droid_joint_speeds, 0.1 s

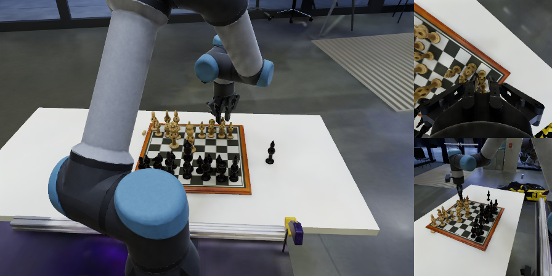R joints -205 -54 100 -136 -90 -59, 619 -137 72, 0 0 -100, 57 -82 0, 29. Camera -351 -99 685, 81 2 -59, 2 -100 -1

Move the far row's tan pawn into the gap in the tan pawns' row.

[0.00, 0.04, 0.01, -0.06, 0.00, -0.05, 0.66]
